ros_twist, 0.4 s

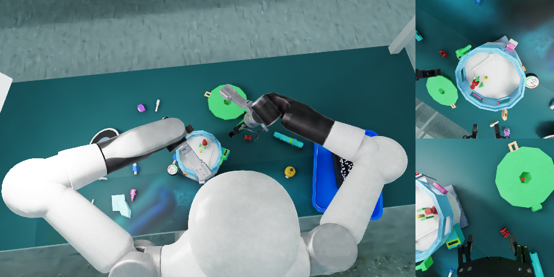R 466 -92 159, 22 23 -95, 64 -77 -4, 69. L 419 108 240, 34 -11 -93, -47 84 -27, 32. Camera 8 51 1260, 36 -2 -93, -9 -100 -1

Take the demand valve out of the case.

right_twist: {linear: {x: 0.000, y: 0.000, z: 0.000}, angular: {x: 0.00, y: 0.00, z: 0.00}}
right_gripper: {position: 0.069}
left_twist: {linear: {x: -0.010, y: -0.050, z: -0.014}, angular: {x: 0.17, y: -0.20, z: -0.63}}
left_gripper: {position: 0.032}
